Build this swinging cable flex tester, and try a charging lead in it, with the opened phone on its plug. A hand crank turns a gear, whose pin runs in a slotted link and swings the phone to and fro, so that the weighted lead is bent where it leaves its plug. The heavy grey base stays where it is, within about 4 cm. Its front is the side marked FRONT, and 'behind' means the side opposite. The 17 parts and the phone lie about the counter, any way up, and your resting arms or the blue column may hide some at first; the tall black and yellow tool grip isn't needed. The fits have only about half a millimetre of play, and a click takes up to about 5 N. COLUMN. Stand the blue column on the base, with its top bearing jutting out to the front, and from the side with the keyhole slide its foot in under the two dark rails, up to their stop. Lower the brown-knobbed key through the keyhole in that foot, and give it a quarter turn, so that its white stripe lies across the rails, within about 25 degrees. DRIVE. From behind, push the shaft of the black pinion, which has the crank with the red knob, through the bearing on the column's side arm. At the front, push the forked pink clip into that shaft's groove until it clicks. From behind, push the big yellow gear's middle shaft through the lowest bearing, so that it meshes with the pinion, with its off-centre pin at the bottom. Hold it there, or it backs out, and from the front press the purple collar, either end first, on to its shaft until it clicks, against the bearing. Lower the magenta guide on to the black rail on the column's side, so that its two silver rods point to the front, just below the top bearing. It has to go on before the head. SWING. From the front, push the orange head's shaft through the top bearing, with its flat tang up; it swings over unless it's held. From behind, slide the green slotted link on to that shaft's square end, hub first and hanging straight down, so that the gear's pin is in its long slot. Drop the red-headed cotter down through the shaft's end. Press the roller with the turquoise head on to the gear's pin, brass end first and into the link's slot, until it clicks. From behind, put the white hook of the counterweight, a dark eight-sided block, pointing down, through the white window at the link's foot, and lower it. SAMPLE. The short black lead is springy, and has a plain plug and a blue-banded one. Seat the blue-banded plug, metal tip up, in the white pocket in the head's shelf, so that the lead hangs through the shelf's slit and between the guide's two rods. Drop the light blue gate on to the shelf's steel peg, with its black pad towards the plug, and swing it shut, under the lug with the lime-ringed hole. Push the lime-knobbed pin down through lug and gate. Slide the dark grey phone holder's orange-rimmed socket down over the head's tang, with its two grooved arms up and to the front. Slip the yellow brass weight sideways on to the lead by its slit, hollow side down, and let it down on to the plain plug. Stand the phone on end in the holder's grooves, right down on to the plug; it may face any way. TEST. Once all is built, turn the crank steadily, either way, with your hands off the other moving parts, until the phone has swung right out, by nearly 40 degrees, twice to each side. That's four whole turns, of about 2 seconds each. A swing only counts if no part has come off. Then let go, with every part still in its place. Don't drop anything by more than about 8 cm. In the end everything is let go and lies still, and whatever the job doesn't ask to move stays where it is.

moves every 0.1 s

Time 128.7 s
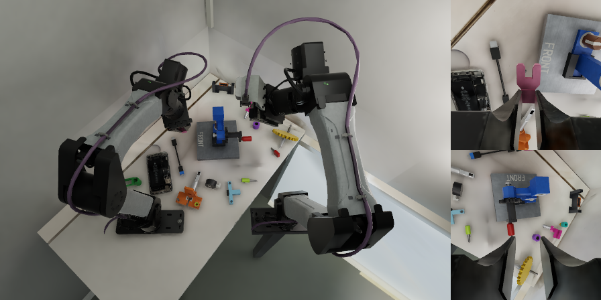C562 R515641352428563529506465593029 L468680365508591540597483517015

L524478467494491476490
L522486474492491474490
L521491477491492473490
L519495478490492472490
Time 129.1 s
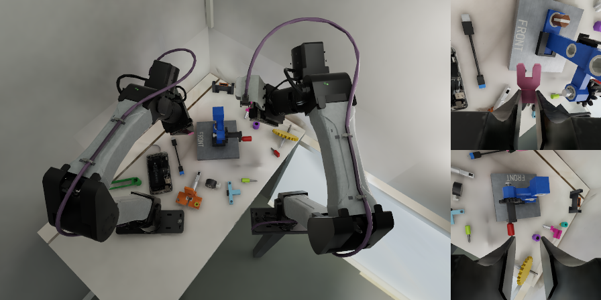C562 R515641352428563529506465593029 L473672359526587541589462524016

L520495478490493471490
L522493479490494470490
L524490482491495469490
L525489485492495468490
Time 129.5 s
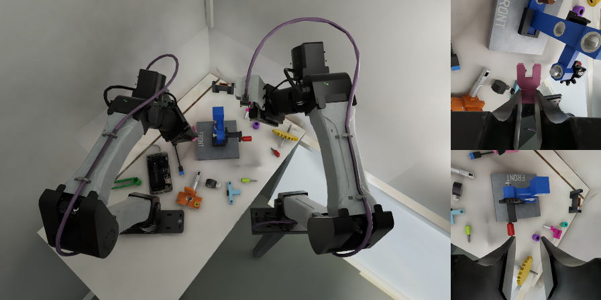C562 R515641352428563529506465593029 L477670352544582538575444534015

L525488487493495468490
L525487489493496467490
L525485491493496467490
L524486492493497467490
